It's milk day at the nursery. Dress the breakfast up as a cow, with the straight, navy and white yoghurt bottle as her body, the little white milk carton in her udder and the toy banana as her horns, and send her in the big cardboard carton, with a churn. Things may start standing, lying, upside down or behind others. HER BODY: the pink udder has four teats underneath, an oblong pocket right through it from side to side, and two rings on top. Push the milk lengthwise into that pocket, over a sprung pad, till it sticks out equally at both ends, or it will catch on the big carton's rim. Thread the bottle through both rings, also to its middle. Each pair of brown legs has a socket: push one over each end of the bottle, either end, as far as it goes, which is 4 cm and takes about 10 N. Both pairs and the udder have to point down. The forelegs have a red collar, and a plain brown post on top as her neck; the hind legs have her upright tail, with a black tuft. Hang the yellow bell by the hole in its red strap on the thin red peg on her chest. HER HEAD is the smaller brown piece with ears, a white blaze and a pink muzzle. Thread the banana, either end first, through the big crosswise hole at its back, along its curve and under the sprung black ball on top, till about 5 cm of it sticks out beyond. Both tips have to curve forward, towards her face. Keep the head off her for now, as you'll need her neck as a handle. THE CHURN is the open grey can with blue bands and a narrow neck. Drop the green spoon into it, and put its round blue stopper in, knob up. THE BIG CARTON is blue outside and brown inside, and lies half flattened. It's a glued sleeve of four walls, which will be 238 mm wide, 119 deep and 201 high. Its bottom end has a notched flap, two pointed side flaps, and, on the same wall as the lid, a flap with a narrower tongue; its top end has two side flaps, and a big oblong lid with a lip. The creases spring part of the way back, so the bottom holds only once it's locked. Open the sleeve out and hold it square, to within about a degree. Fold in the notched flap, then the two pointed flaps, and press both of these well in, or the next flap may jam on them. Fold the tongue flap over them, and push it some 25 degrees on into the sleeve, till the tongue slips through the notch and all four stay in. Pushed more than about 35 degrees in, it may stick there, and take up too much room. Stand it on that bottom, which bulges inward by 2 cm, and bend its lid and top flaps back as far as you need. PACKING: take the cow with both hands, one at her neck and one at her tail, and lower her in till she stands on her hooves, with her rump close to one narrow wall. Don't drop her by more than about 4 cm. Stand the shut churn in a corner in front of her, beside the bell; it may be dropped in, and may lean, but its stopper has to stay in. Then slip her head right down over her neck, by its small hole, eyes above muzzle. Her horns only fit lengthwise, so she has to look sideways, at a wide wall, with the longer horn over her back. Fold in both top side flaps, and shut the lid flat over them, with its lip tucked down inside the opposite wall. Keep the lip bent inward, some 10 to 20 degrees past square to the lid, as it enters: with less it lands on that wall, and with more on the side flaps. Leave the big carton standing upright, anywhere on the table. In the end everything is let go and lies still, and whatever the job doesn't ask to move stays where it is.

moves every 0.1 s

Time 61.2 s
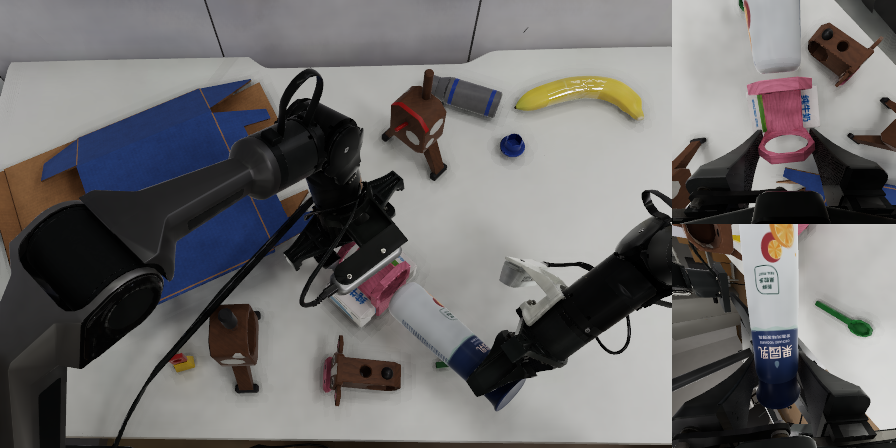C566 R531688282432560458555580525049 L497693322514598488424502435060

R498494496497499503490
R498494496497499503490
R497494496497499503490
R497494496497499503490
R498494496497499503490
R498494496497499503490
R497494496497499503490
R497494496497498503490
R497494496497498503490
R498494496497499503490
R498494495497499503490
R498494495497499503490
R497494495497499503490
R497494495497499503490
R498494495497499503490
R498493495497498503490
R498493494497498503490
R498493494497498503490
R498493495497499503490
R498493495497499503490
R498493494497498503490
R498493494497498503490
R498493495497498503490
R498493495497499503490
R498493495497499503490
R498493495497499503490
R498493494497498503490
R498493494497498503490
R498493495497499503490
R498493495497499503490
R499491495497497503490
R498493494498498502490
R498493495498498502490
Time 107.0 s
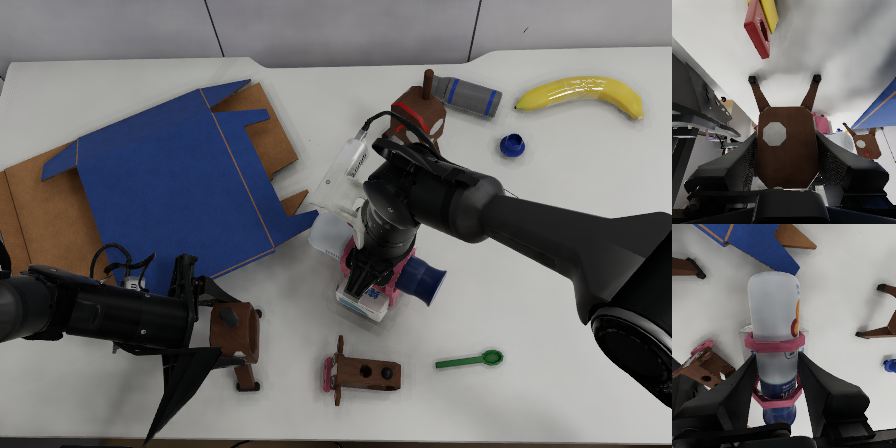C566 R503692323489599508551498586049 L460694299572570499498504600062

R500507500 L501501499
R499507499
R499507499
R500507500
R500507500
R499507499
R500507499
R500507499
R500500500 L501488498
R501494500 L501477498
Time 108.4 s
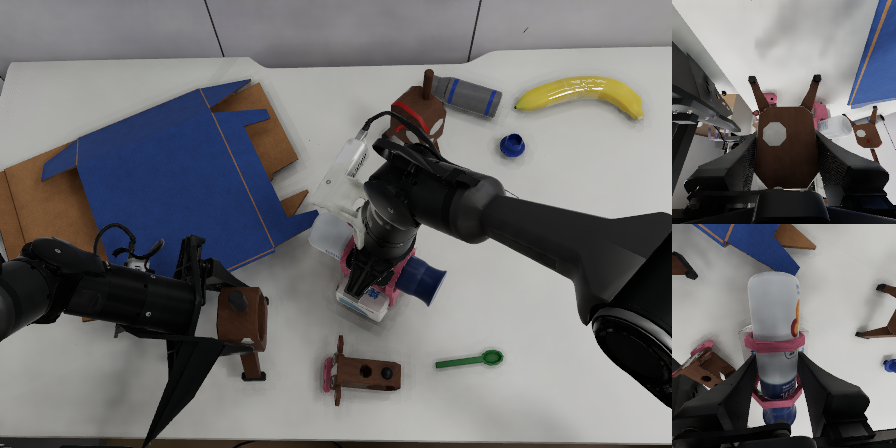C566 R503692323489599509551498586049 L464684301570571497500504600062

R500494500 L505489501
R500494500 L502493500
R500494500 L502493501
R499493501 L502493502
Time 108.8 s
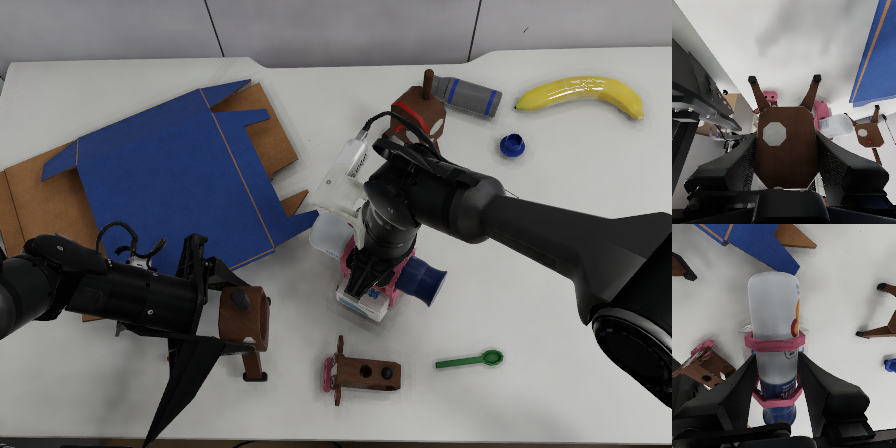C566 R503692323489599508551498586049 L465683301570571496500505600062

R499493501 L502493502
R499493501 L501493502
R498493502 L501493502
R497483502 L515480509502503500490
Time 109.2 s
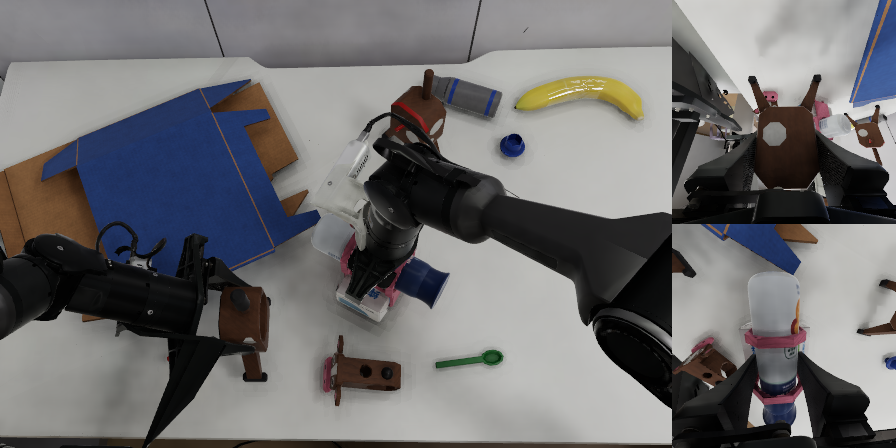C566 R504691322490599507551499586049 L465683301570571496501505600062

R497472503 L527467516502505501490
R504469505502498502490 L533463523502506502490
R510468507503496503490 L532466524501506502490
R509473508503495503490 L524476518500505502490
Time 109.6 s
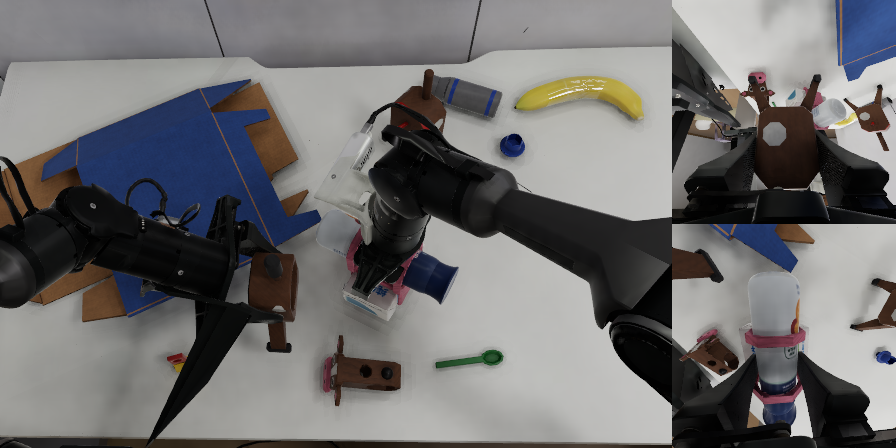C566 R507686323492599506549499587049 L475674308569572494507502600062

R520480512503493503490 L520486520499506503490
R529485512502490503490 L519492524500506504490
R534488512502489502490 L518494527500506504490
R537488513503488502490 L517497530501506504490
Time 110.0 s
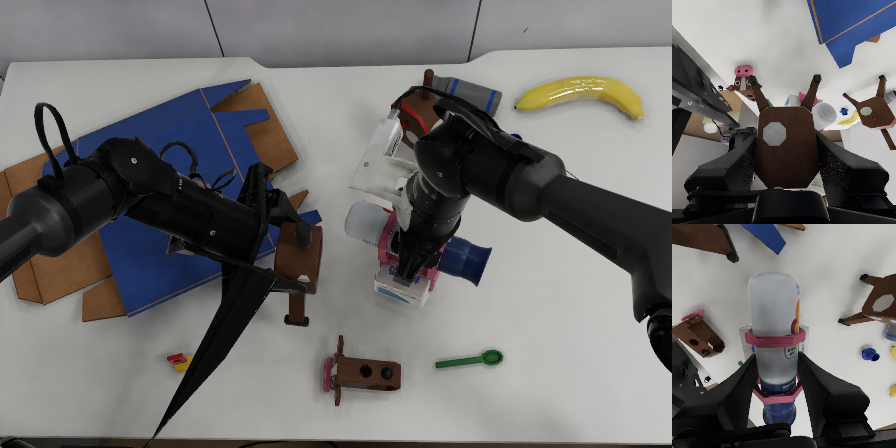C566 R517684326490599505540499591049 L481672316565575489513503599062

R537489513503488502490 L516500531501507504490
R535489512503488502490 L514502530501507504490
R521489509503491503490 L514504532501507504490
R508490505502495503490 L514507535501507505490
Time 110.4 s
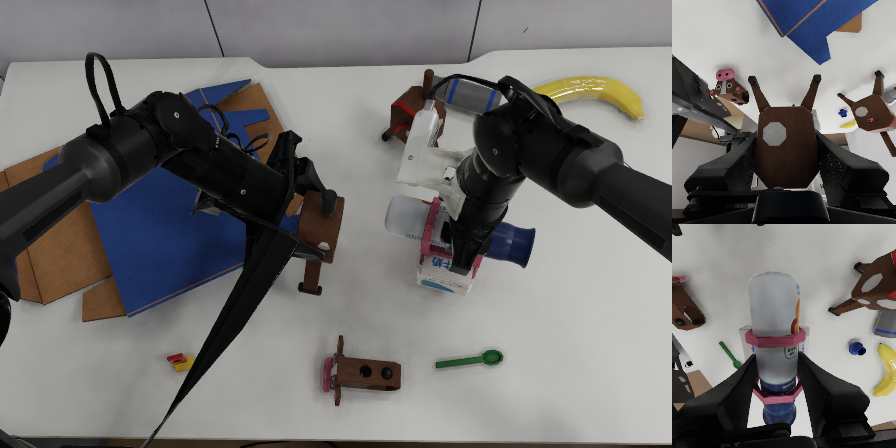C566 R528683329489599504530499595049 L487675327561578484521504598062

R499490503502498503490 L510504526501505503490
R495490502502499503490 L508506524501505503490
R495490503502500502490 L506507522501504503490
R496490503502500502490 L505507522501504503490
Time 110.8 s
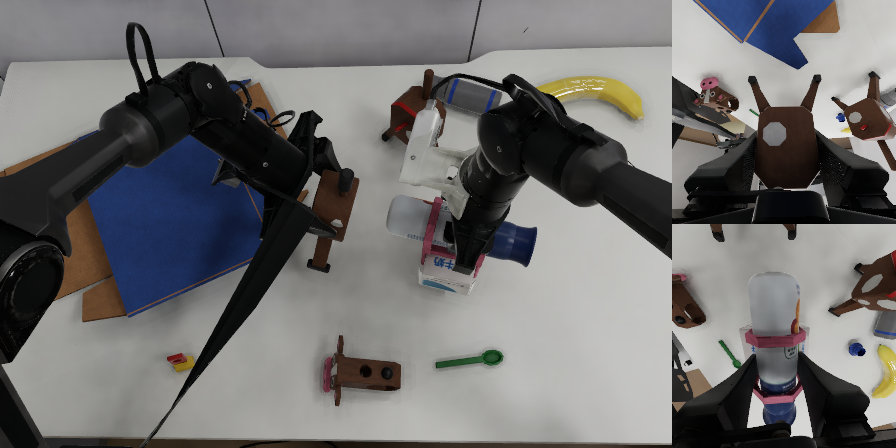C566 R528683329489599504529500596049 L490680335557580481526504597062

R496490503503500502490 L505506517501503502490
R496490504503500502490 L506504512
R496490504503500502490 L504500508
R496490503503500502490 L506498504
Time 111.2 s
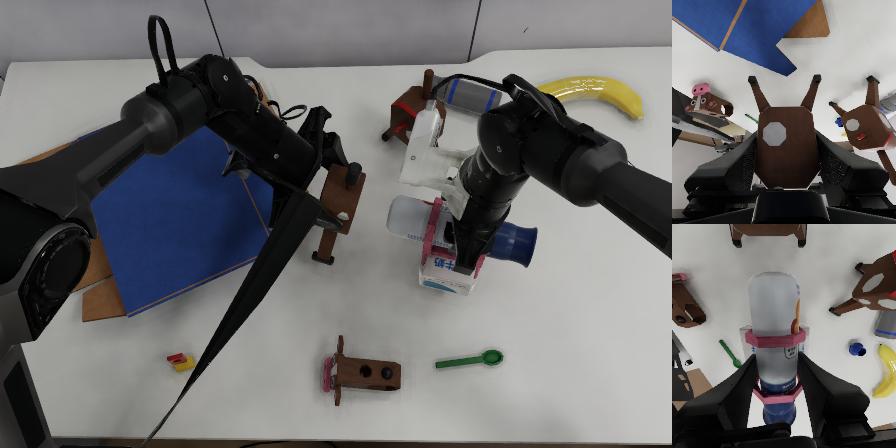C566 R528683328489599503529500596049 L491683338556580480527505596062

R496490503503500502490 L508497503
R496490503503500502490 L509496502
R496491503502500502490 L510495502
R496491503502500502490 L507494503
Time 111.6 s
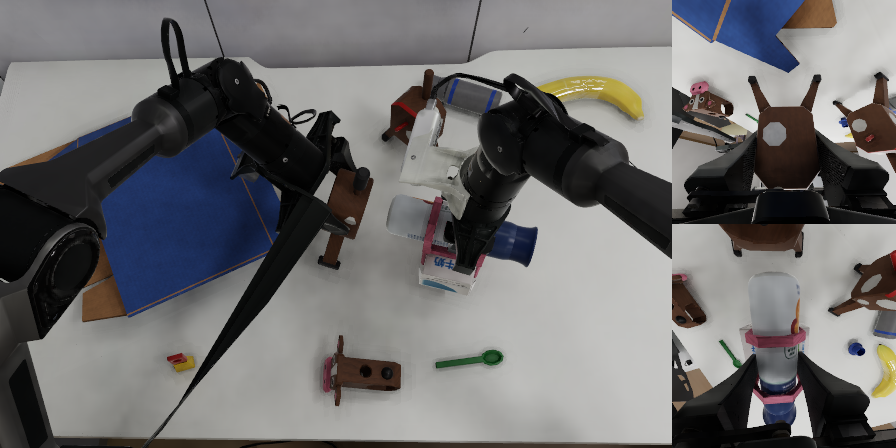C566 R528683329489599504529500596049 L494684337555580478529506596062

R496492503 L508495504503499501490
R496492503502500502490 L508495505503499500490
R496492503502500502490 L508495505503499500490
R496493503 L505494506503499500490
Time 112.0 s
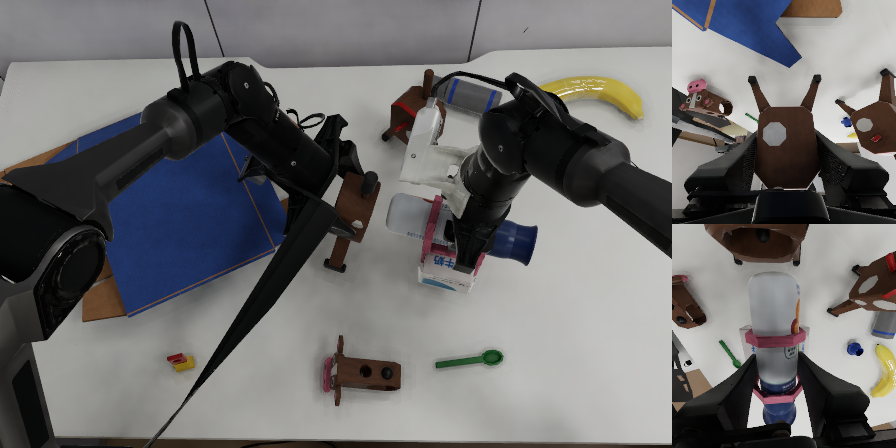C566 R528682329488599504530499596049 L495685336555580478529507595062

R496494503 L503493507503499500490
R496495502 L502493507503498500490
R497495502 L501493507503498500490
R497495502 L501493506503499500490
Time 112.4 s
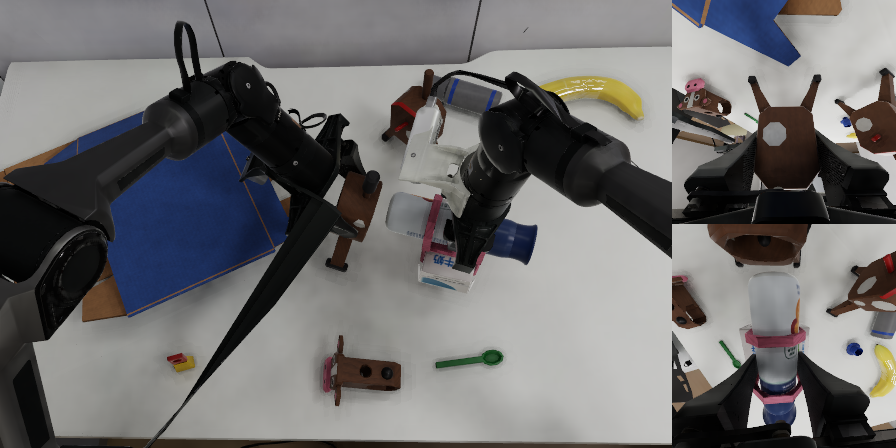C566 R528682329488599505530499596049 L496685336555580478529506596062

R497495502 L501493506
R497495502 L501493506
R497495502 L501493506
R497495502 L501493506
R497496502 L501493506
R498497501 L501494504
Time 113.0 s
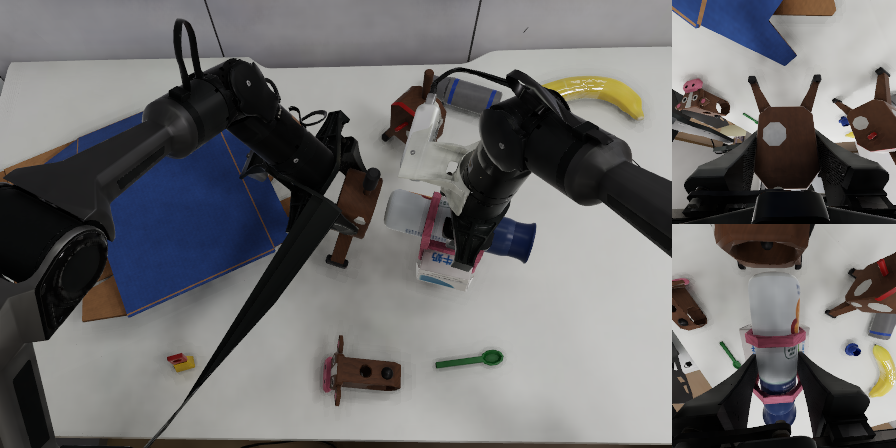C566 R528681329487599505530499595049 L496684337555581479529505596062

L501496502
L500497501
L500496502
L500496502
L500496502
L500497501
L500497501
L500497501
L500497501
L500497501
L500497501
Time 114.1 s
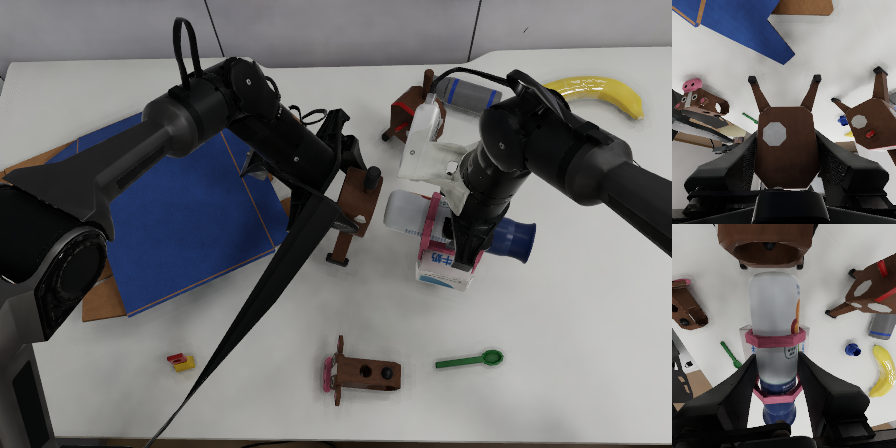C566 R528681329487599505530499595049 L496684338555581480529505596062

hold
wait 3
L500500502
L500501503500500501490
L502502503
